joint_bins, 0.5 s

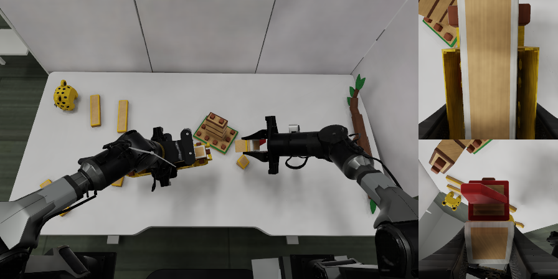R joints 6 91 -50 67 53 36, 308 -112 189, 23 77 -59, -89 -8 -46, 31. L joints -41 87 -60 7 46 36, 274 94 169, 31 -18 -93, -94 -19 -27, 63. Camera 4 -2 856, 43 -1 -90, 2 -100 2

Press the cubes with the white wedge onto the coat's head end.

130 133 130 129 135 133 0 127 127 130 129 127 145 57
